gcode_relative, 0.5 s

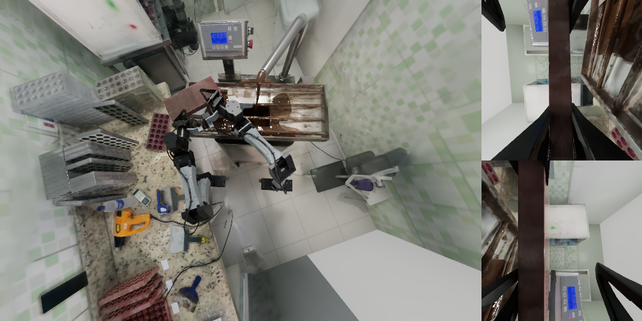R 401 198 364, 53 85 2, -2 -1 100, 92. L 333 301 334, 99 5 -9, -9 -3 -100, 24. Camera 42 -7 957, 12 4 -99, 6 -100 -3

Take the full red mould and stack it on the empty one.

T1 G91 G1 X-0.4 Y0.6 Z0.8 A-0.2 B-0.1 C0.1 S91.7
T2 G91 G1 X0.3 Y-0.5 Z-1.2 A0.2 B0.1 C-0.2 S0.0
